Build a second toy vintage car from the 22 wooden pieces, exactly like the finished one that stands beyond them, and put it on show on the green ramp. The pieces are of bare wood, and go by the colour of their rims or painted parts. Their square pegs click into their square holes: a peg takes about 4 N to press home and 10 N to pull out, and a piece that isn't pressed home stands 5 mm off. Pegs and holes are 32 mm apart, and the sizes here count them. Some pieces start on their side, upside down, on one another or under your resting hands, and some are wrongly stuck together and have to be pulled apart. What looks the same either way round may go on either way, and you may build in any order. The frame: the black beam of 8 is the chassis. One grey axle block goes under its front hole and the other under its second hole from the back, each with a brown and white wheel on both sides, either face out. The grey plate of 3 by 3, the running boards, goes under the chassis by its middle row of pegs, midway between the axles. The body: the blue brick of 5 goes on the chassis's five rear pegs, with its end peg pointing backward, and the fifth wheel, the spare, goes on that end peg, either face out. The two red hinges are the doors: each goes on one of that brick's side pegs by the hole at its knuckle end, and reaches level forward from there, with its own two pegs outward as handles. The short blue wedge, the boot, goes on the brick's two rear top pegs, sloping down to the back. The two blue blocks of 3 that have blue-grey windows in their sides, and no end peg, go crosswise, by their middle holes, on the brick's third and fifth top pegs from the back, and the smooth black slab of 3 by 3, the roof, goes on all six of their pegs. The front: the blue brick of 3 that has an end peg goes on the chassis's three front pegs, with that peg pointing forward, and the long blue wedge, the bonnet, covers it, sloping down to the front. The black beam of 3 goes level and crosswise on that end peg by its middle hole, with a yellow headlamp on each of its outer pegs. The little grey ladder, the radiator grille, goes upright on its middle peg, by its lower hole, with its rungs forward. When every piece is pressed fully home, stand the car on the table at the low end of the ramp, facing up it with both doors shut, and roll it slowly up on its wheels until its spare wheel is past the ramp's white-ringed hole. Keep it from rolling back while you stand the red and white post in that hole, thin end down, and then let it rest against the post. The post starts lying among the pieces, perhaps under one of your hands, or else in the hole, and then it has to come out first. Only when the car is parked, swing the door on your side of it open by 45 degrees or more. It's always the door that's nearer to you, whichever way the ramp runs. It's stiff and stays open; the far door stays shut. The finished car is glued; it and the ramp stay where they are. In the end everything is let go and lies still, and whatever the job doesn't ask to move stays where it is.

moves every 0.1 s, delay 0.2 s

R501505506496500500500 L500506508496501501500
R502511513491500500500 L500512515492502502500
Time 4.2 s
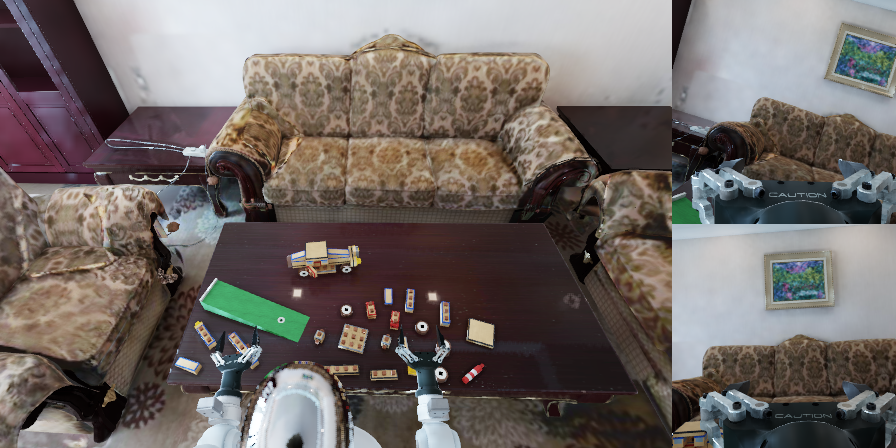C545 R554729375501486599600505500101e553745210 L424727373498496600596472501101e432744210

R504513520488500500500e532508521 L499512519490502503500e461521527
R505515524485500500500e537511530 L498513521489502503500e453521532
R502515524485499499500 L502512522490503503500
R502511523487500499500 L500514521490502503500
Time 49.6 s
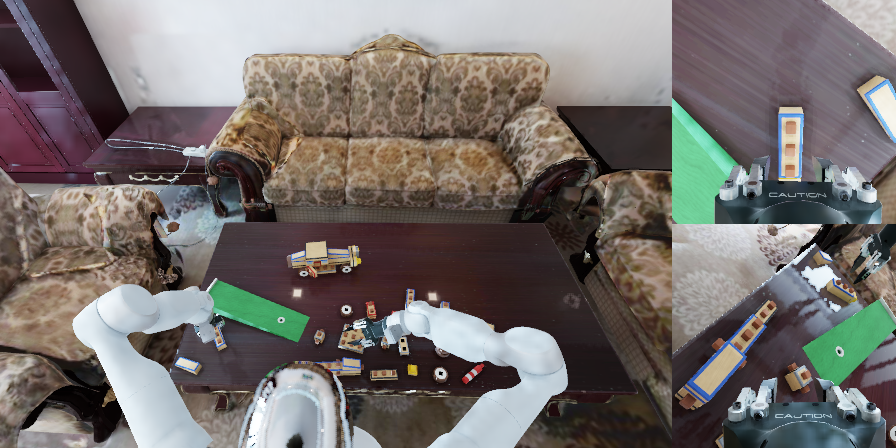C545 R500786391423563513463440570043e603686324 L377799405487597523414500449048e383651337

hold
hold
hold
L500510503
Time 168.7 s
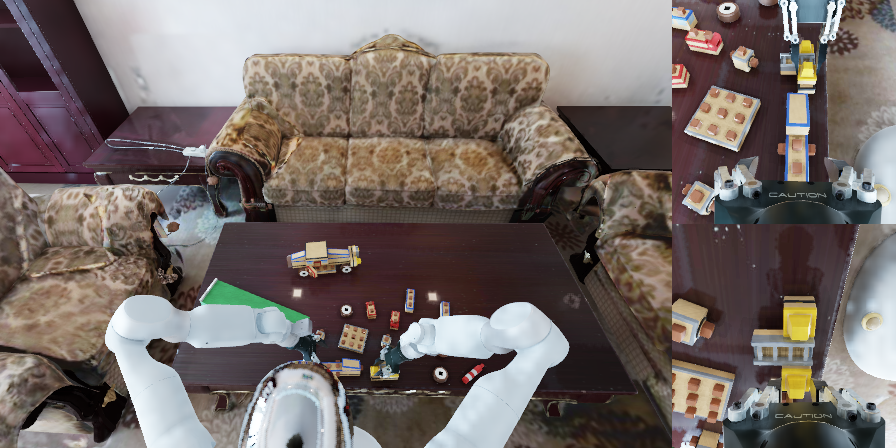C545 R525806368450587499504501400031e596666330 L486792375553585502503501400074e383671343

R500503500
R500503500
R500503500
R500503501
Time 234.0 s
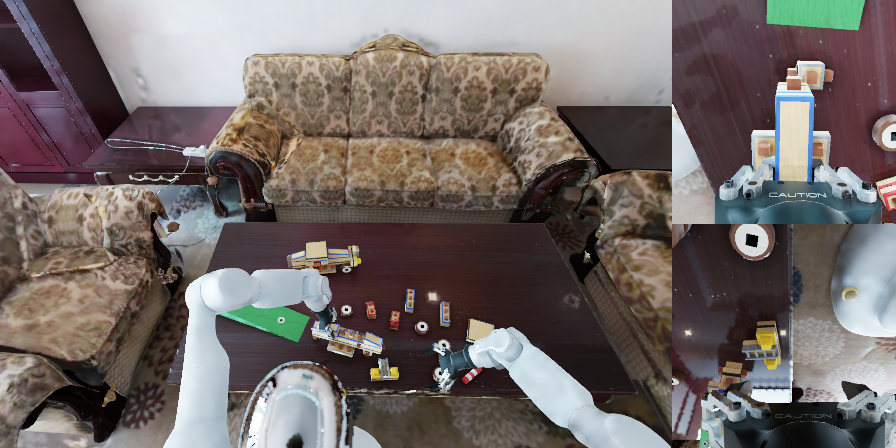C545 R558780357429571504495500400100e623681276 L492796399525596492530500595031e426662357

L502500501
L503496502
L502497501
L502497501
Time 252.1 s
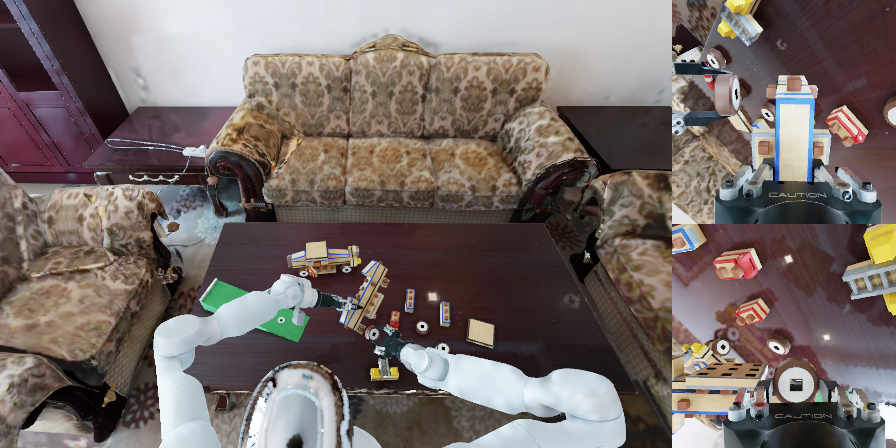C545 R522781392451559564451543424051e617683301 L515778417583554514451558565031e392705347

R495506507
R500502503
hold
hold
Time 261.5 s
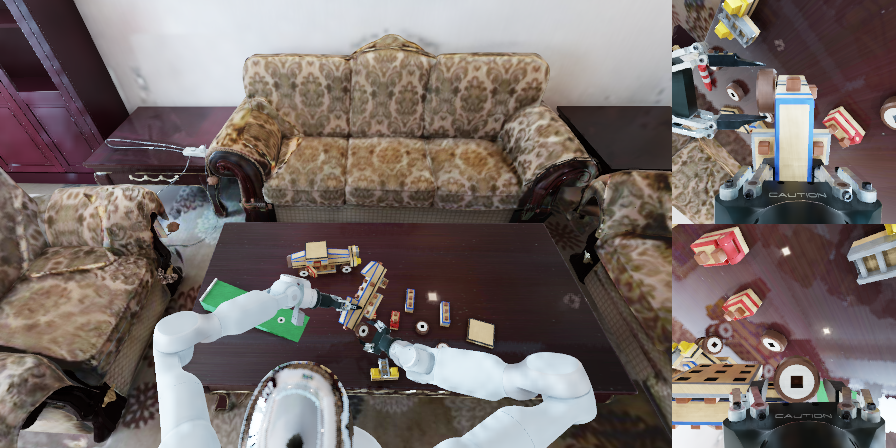C545 R516787398450558564450541424063e612687310 L514778417583555515450558565031e393702348

R516491475494496495518
R518500476488491489512 L495498501494497502490
R518510475482486484500 L490497501488493503490
R522511480481484482500 L483493503481488506490
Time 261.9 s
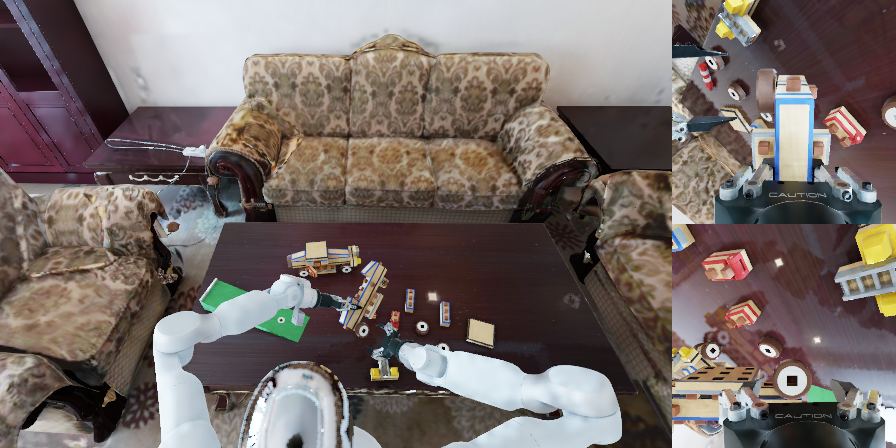C545 R522784389451566557456538418079e616682302 L514778416582555514449559563031e392702348

R523513480480483482500 L477493502475484508490e497478503
R523513482480484483500 L476490503474482508490e499473505
R523513483481484484500e480488533 L473494502474482510490
R518514488486488488500e482496528 L473496500474480511490
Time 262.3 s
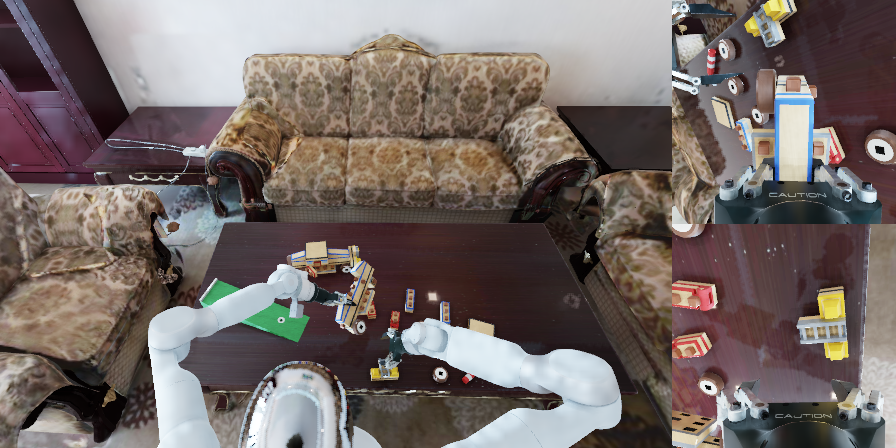C545 R530790378461589522486517402080e614674307 L507775417575566511435569530031e392696348

R511516493491493492500 L474494502475479511490
R504518494495496496500 L476494502478480510490
R499518497 L475496504480481510490
R499512498 L481498503485486508490
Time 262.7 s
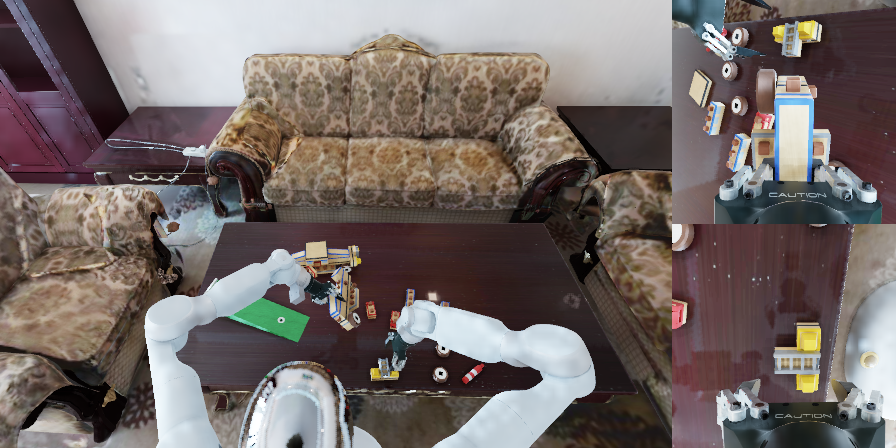C545 R536794373473596500503501400080e607671318 L499772417563577504424563487031e393688350

R500505498 L487498503491491506490
L492500501496496503490
L495501502
L497501501
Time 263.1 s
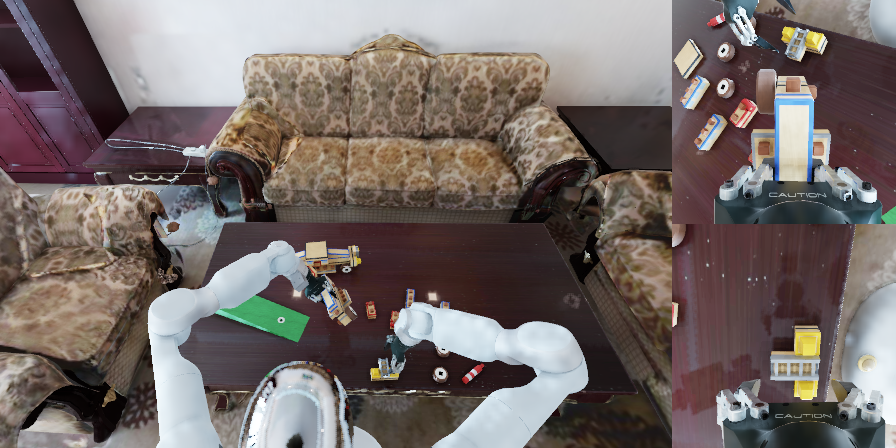C545 R535799373474597498504499400080e605673321 L491770417554584498424548456031e396683352

L497501500
L497502500
L497502500
L498501500
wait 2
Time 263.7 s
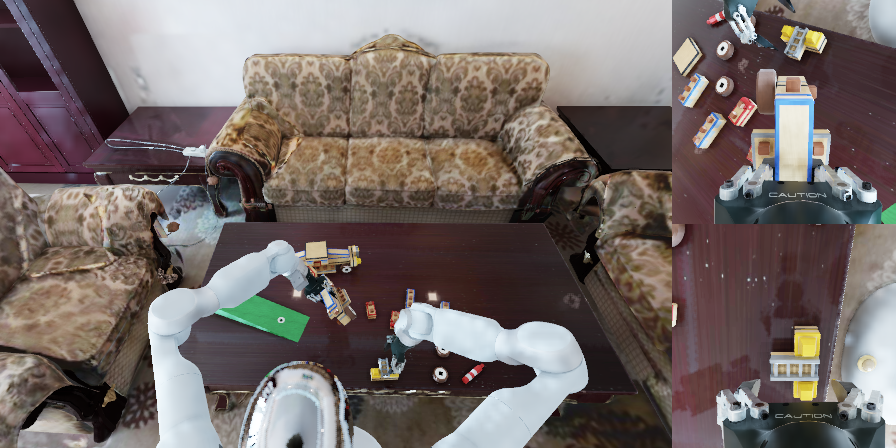C545 R535799372474597498504499400080e605673321 L491771418553585498424547456031e396683352

hold
R498511500
R495520501500501499500
R497515499
R497512499
R497513501
R496513499
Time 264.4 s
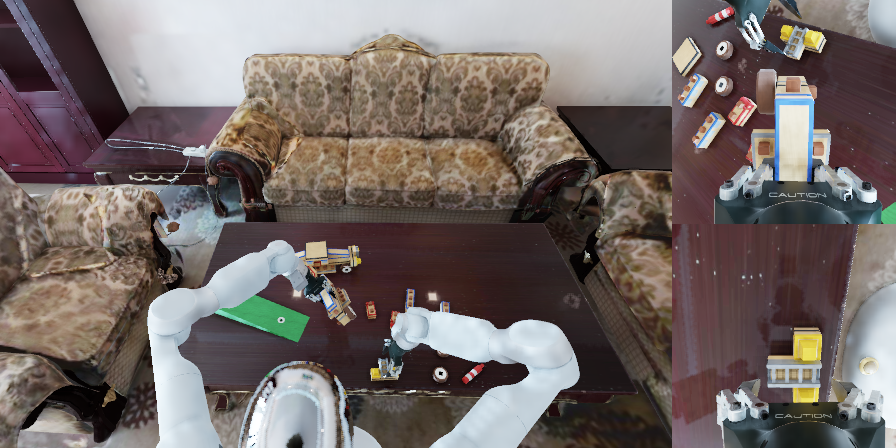C545 R534805372475597498503499400080e603676324 L491771418553585498424547456031e396683352

R497508500
R497506501
R497506501
R498506501
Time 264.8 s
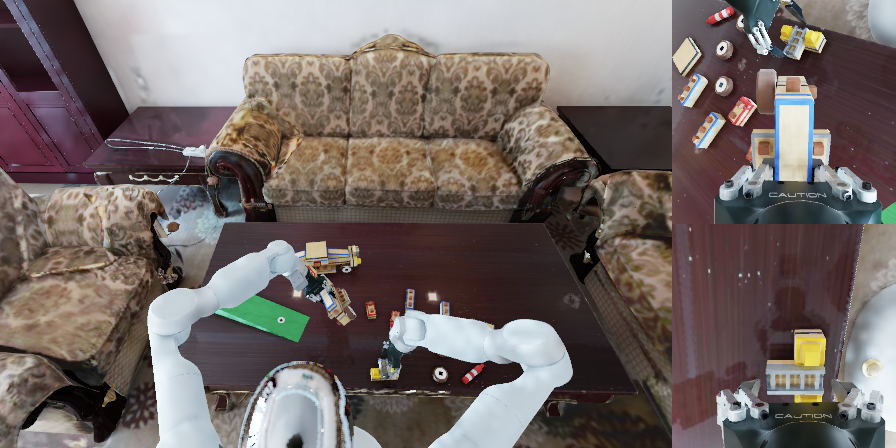C545 R533809372475597498503499400080e602678325 L491771418553585498424547456031e396683352

R498506501
R497507501
R497505500
R499502500500500501460
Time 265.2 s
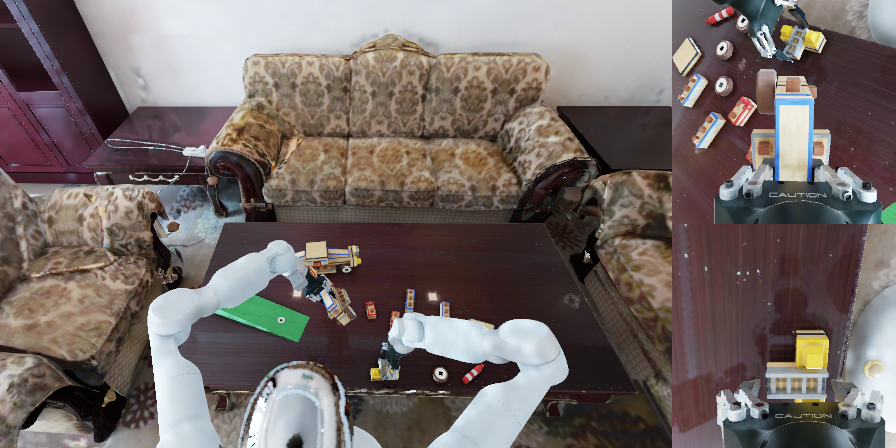C545 R532812372475597498503499400080e601680327 L491771418553585498424547456031e396683352

R499500501500500501460
R500499501500500500460
R500499501500500500460
R500499501500500500460
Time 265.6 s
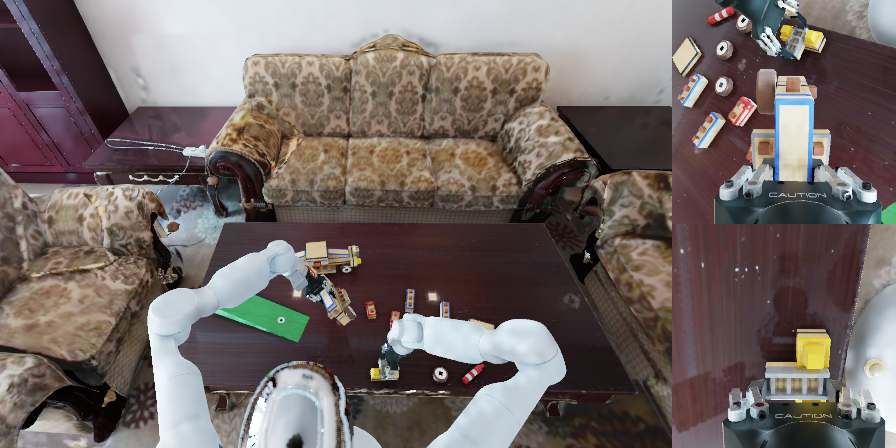C545 R532813372474597498503499400063e601680327 L491771418553585498424547456031e396683352

R500499501500500500460
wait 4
R500489500
R500479500
R490469504507495500490
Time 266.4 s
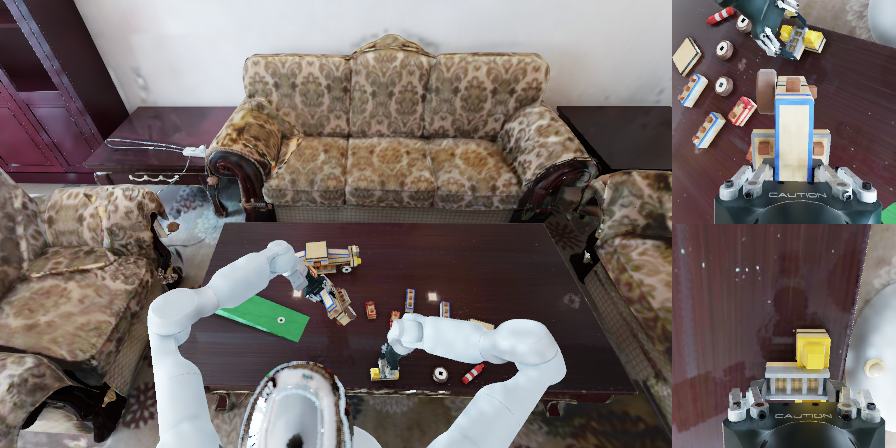C545 R532813372475597498503499400063e601680327 L491771418553585498424547456031e396683352

R481464507513491501490
R469456507519486502490
R464451510524484502490
R460449508525482501490
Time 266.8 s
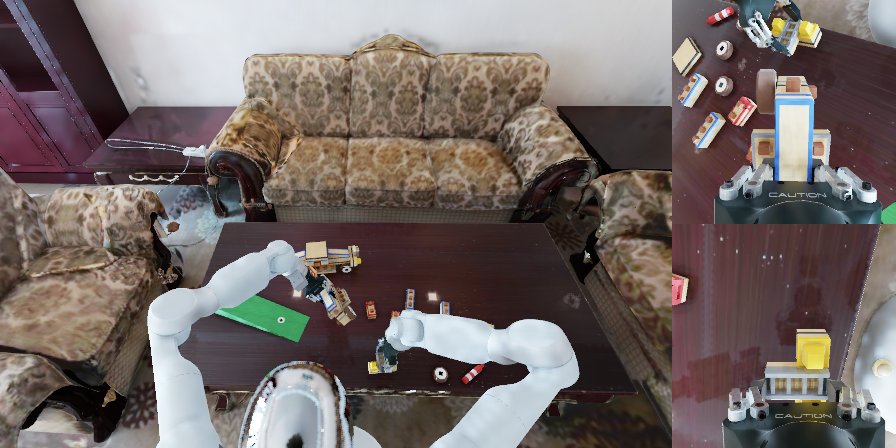C545 R528800375475596509512512402063e604674323 L491771418553585498424547456031e396683352

R461450507524482500490
R461450508525483498490e491470503
R463451508525485496490e484466509
R463451507525485494490
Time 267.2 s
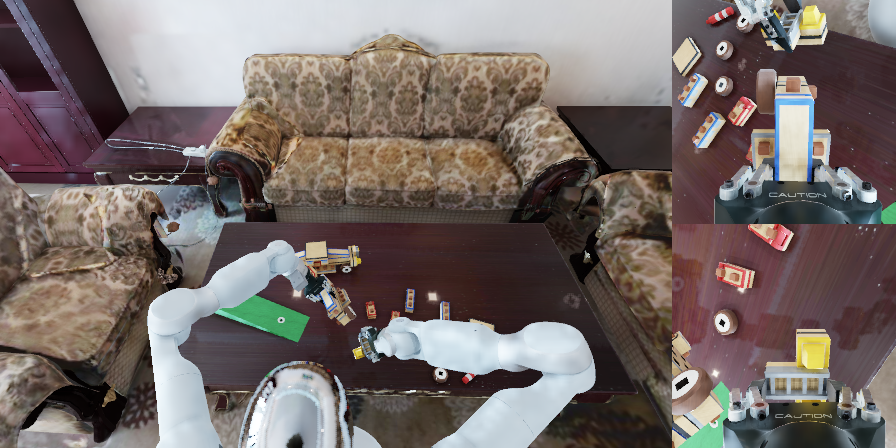C545 R513779381469588537535547419063e605666319 L491771418553585498424547456031e396683352

R463451508526485494490
R465456506524487494490e462457519
R471461506521489493490e457457517
R480478508514492495490
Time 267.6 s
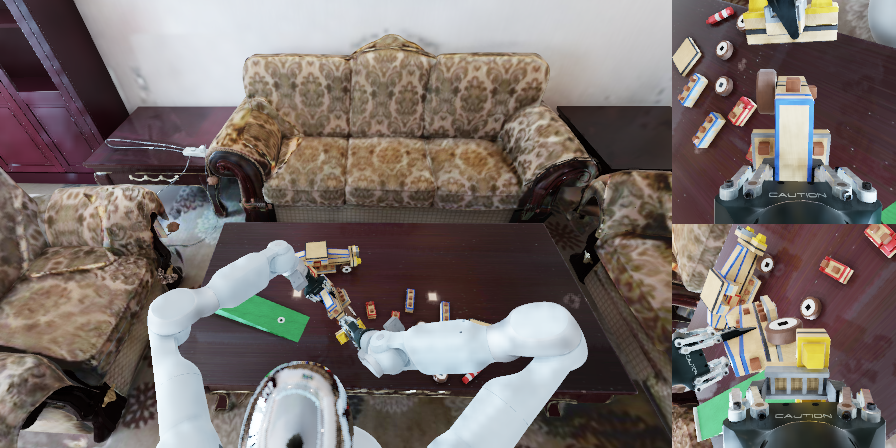C545 R500761386466573559551567446063e598654324 L491771418553585498424547456031e396683352

R486490511509495497490
R494501514504498498490e477488510
R496507514e476487510
R500504511
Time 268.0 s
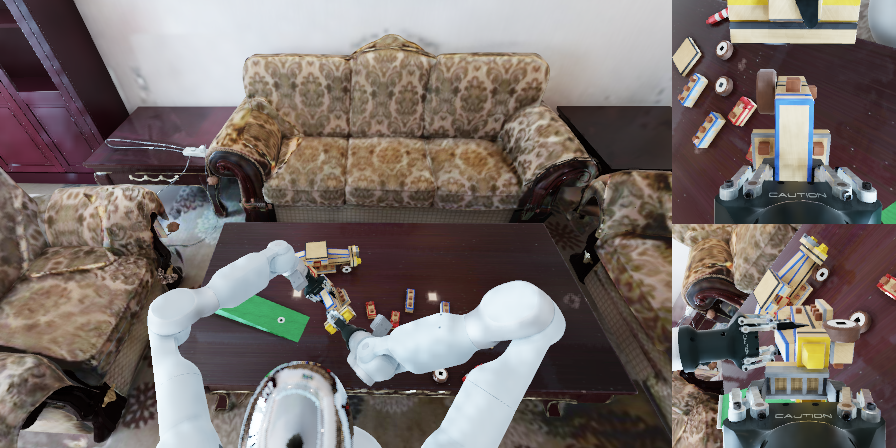C545 R490750390463561570562573470063e584643330 L491771418553585498424547456031e396683352

R501501504
hold
hold
R500502502
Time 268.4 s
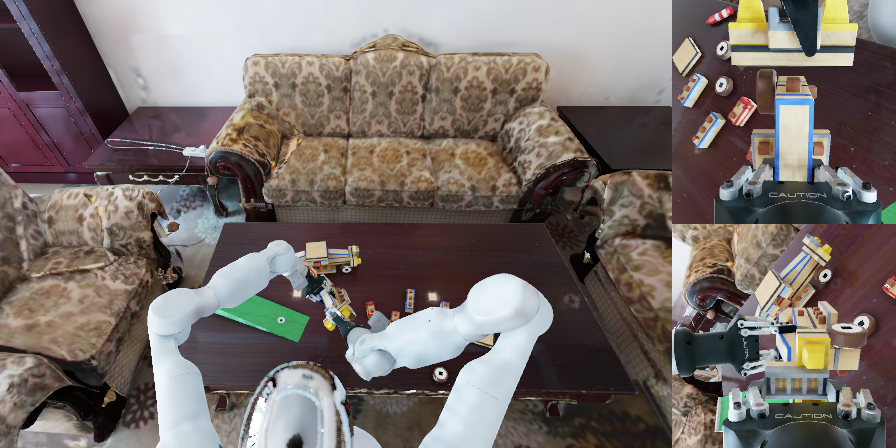C545 R489751394463561570562572470063e578640333 L491771418553585498424547456031e396683352

R499504504501499501490
R499504504e485492504
R501505501e479487504
R501503502
R501503502
Re494498502
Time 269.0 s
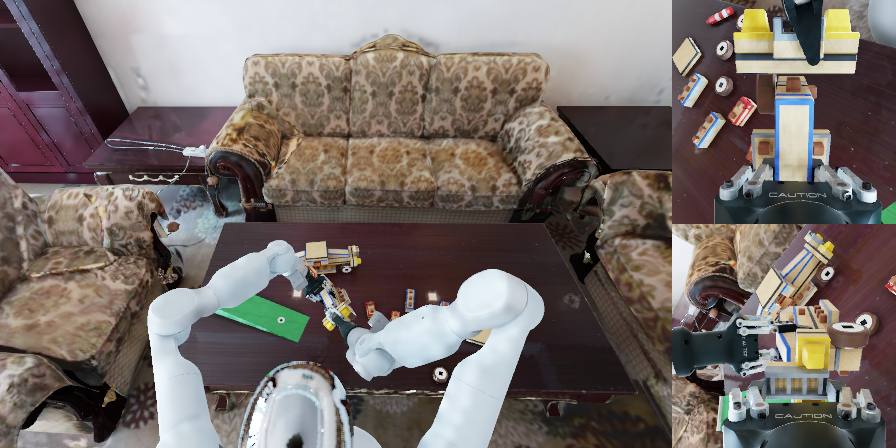C545 R489753395462560571562573471063e574638334 L491771418553585498424547456031e396683352

Re495497501
hold
hold
hold
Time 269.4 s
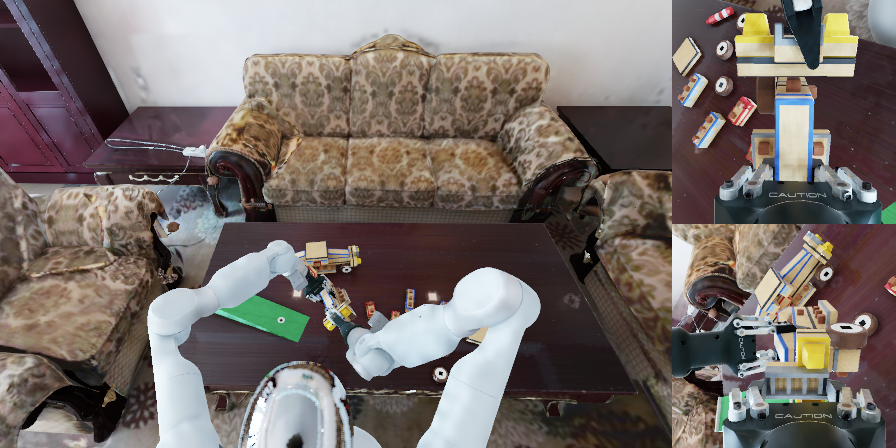C545 R489754395462560570562573471063e572637335 L491771418553585498424547456031e396683352

hold
R500499501501500499490
R500500502e482489502
R500500503e477486502
R500501503
R501501504
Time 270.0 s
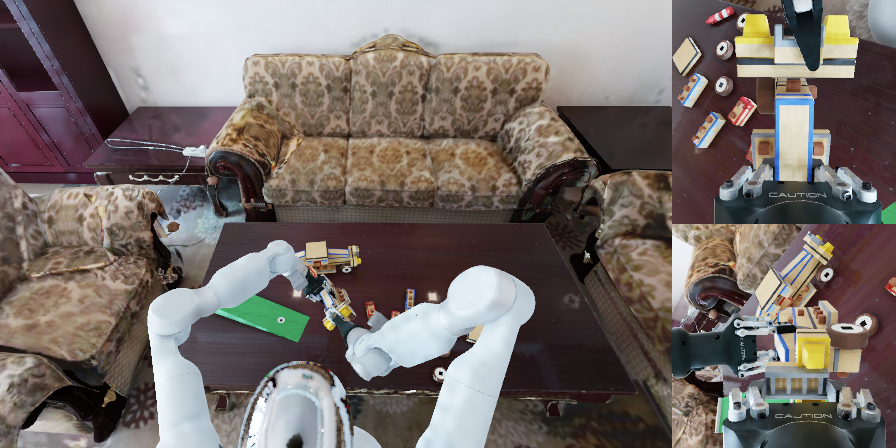C545 R489754395462560571562573472063e569635335 L491771418553585498424547456031e396683352

R500502503e483492502
R500503503e480491502
R500501503
hold
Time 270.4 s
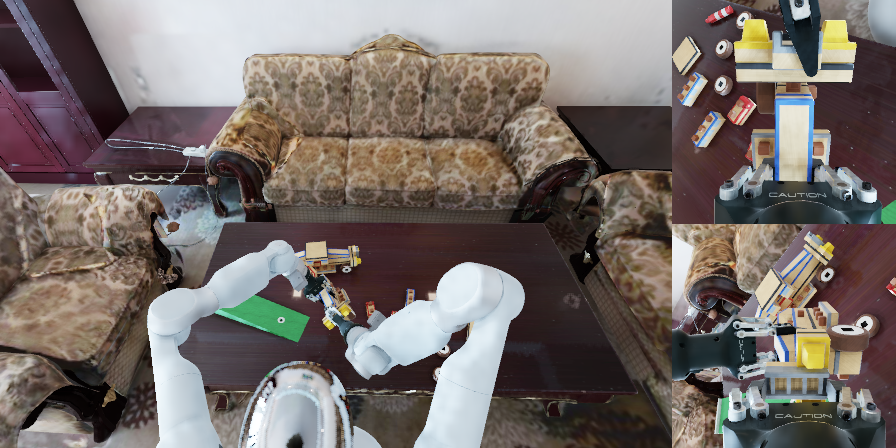C545 R489754396462560571562573472063e563633335 L490771418553585498423547456031e396683352

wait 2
R501500502 L502499499
R501500503 L503499498
R501500504 L503499497499501499490
R500500504 L503499497
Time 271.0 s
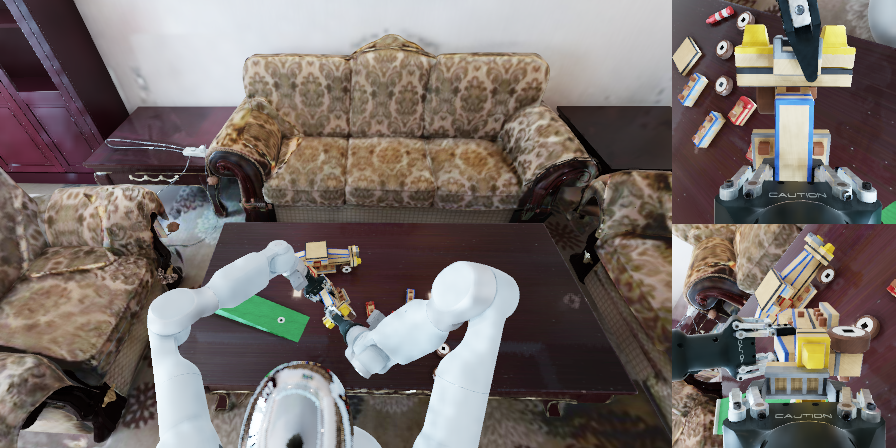C545 R489755397462560571562573472063e561632336 L491771418553585498424547456031e396683352

R500501505e492499502 L503499497
R501501505e491499502 L504499496
R502500504 L505499496
R501500502 L504499497
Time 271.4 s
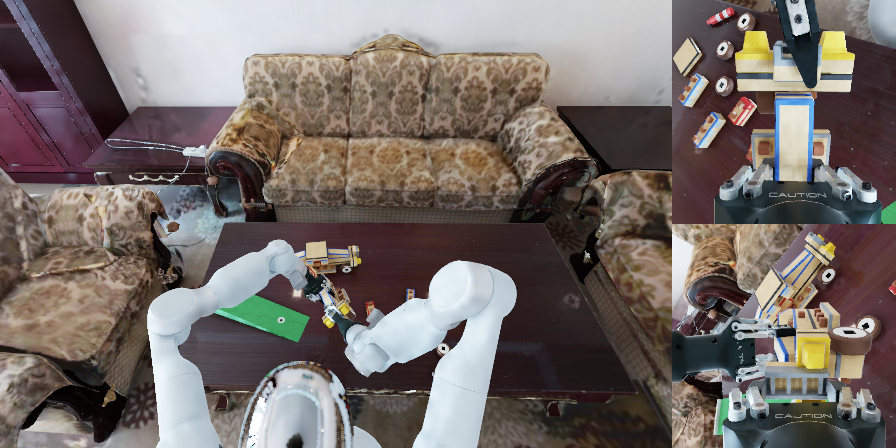C545 R488755398462560571562573472063e560631336 L490770418553584498424547456031e396683352

R501499502 L504499497
R501499503 L504499497
R501500502 L504499497
R501500502 L503499497
R501499502 L503499497
R501499502 L503499497
R501500503 L504499497
R501500503501501500490 L504499496
R501499503 L505499496
R501499503 L505499495499502499490
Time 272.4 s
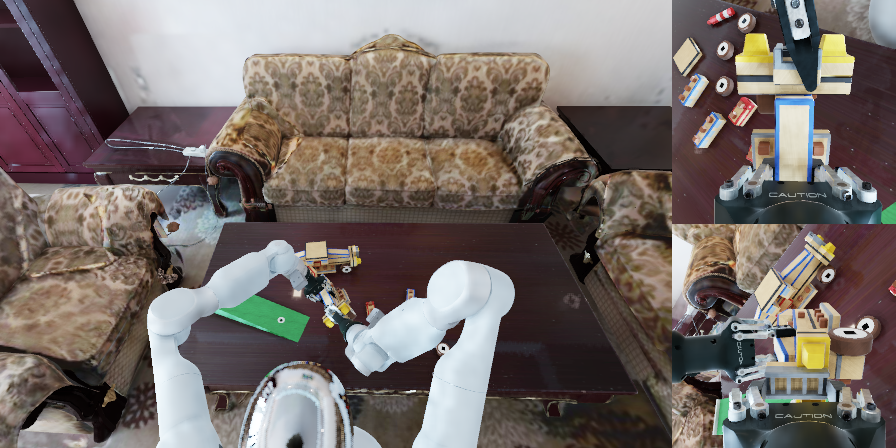C545 R488755398462560571563573472063e559631336 L491770418553585498424547456031e396683352

R501499503 L505498495
R501499503 L505499496
R502499503 L505499495
R502499503 L505499495
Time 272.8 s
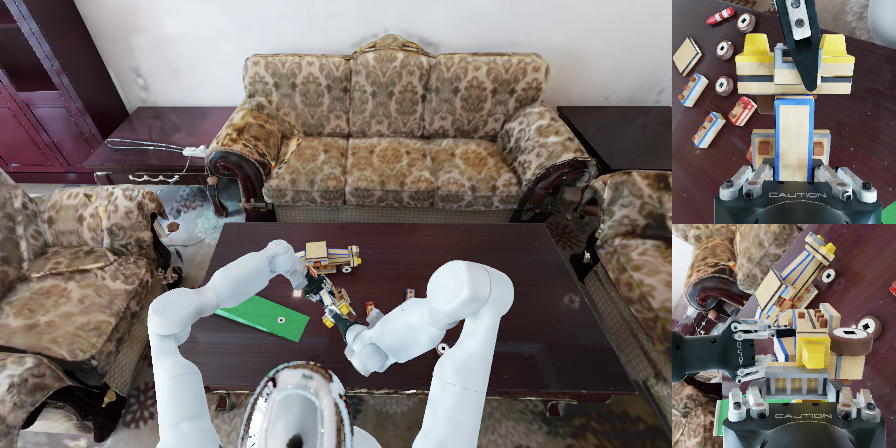C545 R488755398462560571562573472063e559631336 L490770418553585498424547456031e396683352

R501500503 L505499495
R501500503 L505499495
R502499503 L505499495
R502499503 L505499495
R501500502 L503499497
R501500500 L501500499500500500490
R501500499 L500501500
R500500498 L499501500
R500500497499499500490 L498502501500499501490
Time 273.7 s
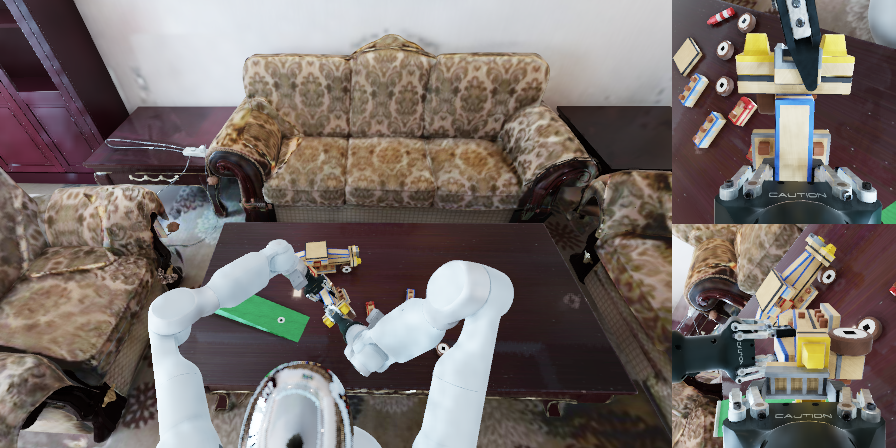C545 R488755399462559571562573472063e559631336 L491770418553585498424547456031e396683352

R500500497 L497502502
R500500497 L497502502
R499500497 L497502502
R499500498 L497502502
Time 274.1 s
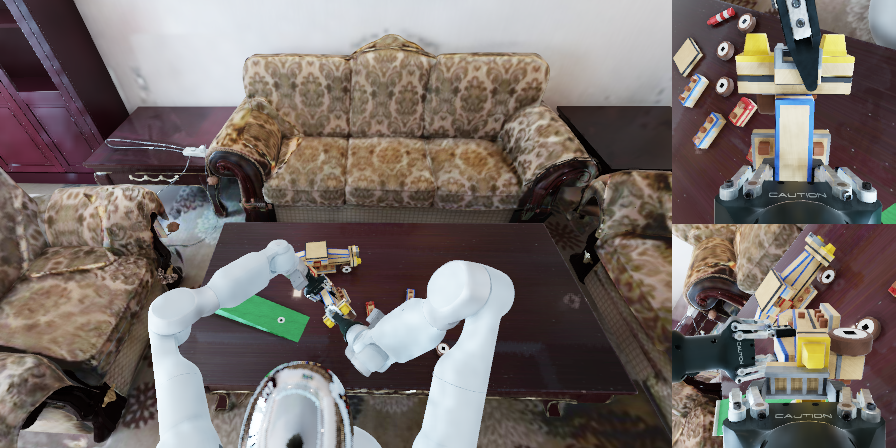C545 R489755398462560571563573472063e559631336 L491770418553585498424547456031e396683352

R499500498 L497502502
R499500498 L497502502
R499500498 L497502501
R499500498 L498501501
R499500498 L498501501
R500500499 L499501501
R500499501 L500500501
R500499501500500500514
R500500501501500500513
R500500500500500500510
L502499499
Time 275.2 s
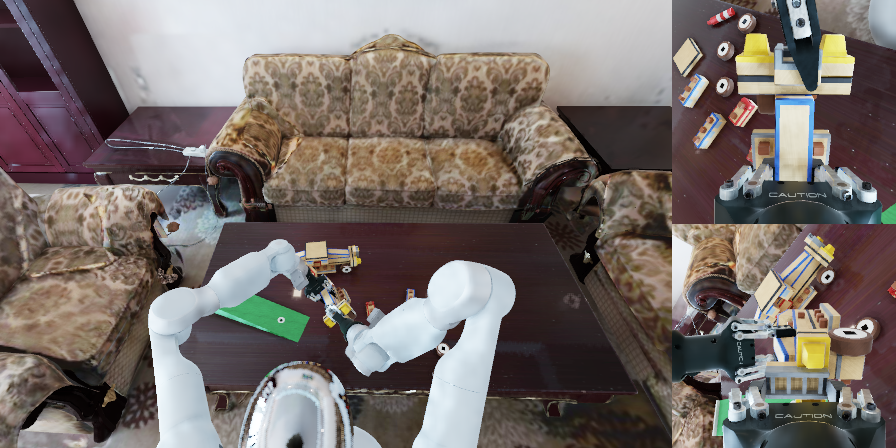C545 R489754398462559571563573472068e559631336 L491770418553585498424546455031e396683352

L502499499
L501499499
hold
R505495492
R508488485
R512483479 L490497501
